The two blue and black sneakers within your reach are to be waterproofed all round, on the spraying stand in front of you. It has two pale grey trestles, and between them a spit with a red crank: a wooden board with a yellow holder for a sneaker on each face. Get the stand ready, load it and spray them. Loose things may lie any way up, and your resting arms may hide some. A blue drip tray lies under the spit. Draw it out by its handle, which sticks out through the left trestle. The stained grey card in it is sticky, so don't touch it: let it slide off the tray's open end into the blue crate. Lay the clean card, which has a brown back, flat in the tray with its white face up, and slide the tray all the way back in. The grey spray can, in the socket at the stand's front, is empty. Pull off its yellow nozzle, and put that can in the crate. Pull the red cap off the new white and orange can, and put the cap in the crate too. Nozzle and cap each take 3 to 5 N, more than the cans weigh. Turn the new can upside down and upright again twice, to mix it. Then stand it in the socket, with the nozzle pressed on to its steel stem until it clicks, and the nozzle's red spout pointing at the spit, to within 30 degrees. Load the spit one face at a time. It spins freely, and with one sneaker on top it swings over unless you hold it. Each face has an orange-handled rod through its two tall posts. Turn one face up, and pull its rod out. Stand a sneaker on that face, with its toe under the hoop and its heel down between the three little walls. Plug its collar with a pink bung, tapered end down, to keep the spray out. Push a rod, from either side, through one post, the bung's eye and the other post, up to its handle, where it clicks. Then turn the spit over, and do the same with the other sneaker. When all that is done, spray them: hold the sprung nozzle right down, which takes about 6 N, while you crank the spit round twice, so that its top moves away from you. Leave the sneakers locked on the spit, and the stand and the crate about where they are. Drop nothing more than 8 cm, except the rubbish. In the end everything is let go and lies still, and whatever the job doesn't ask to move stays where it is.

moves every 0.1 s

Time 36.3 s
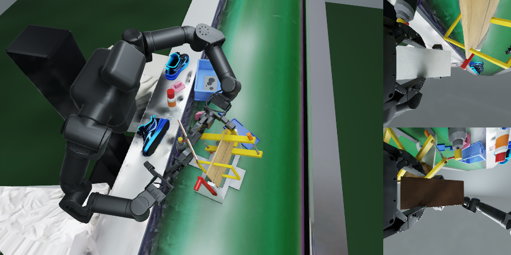C558 R493729369567476570490403477089e376727321 L486728373437523426490403478090e503673481

L499501500500500500460
L499501500500500500460
hold
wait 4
R500500500500500500520
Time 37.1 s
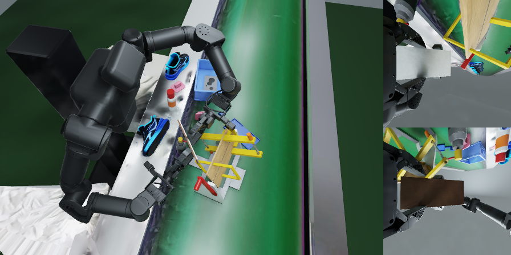C558 R493729369567477570490403478090e376727321 L486728373437523426490403478090e503673481

R500500500500500500520
R500500500500500500518
R500500500500500500510
hold
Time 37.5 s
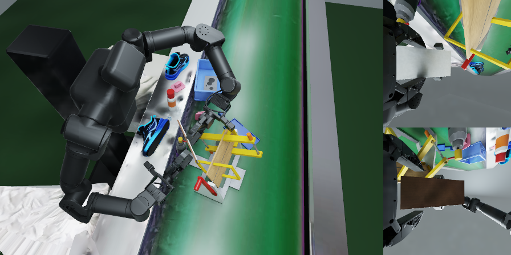C558 R493729369567477570490403478108e376727321 L486728373437523426490403478089e503673481

hold
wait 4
R493502493
R486504485
R480510478 L502501510501500497490
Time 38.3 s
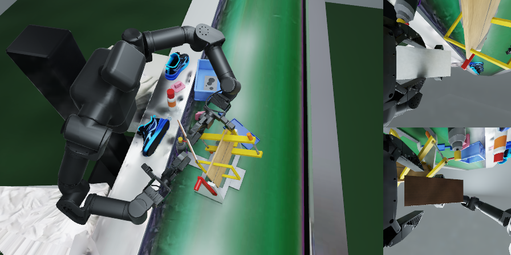C558 R490728365567475570489403477108e374725320 L486729374437524426489403478089e503673482

R477513474 L503503521502500495490
R484511482 L503501518502499496490
R490508488 L502503522503499495490
R491505490 L503503530503499494490
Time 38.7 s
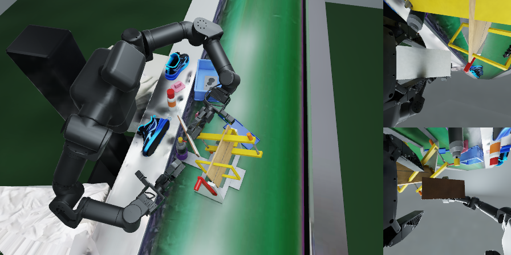C558 R484731359567476570489403477108e371722317 L487730383439532427482405474089e501670489

R490506489 L505505537504499492490
R494505493 L504505536504499492490
R497504497 L504504536504499492490
R499503500 L505505536504499492490
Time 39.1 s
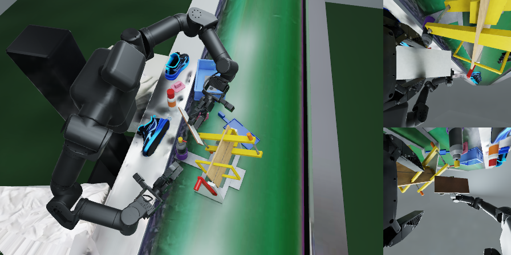C558 R482732357567476570489403477108e370721317 L490733397445543428471410468089e495667501

R499503500 L502503523502499495490
R499502500 L504505522503499495490
L507508529504500492490
L510509534504499490490
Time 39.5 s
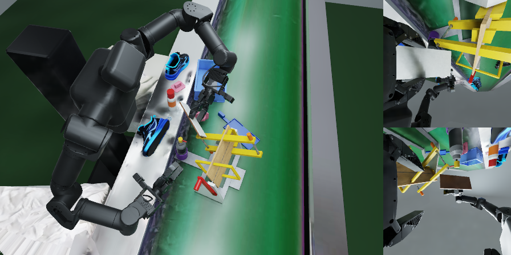C558 R482732357567476570489403477108e370721317 L493736408451553430461416463089e490665509

L505504521502499494490
L507506520503499494490
L511512526505499491490
L515514531505498490490
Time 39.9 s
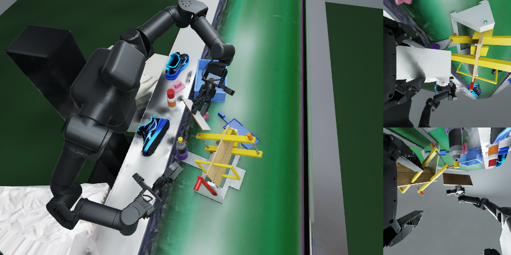C558 R482732357567476570489403477108e370721317 L498741419460562433452423458089e485664515

L508508519503499494490
L510509516503499494490
L515515521505499491490
L518516523505499490490
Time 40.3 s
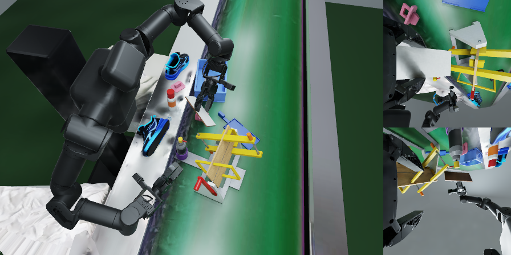C558 R482732357567476570490403477108e370721317 L504745426467570436445431453089e481664518

L518516520504499490490
L520518518504499490490
L522521516505498490490
L523522514505498490490
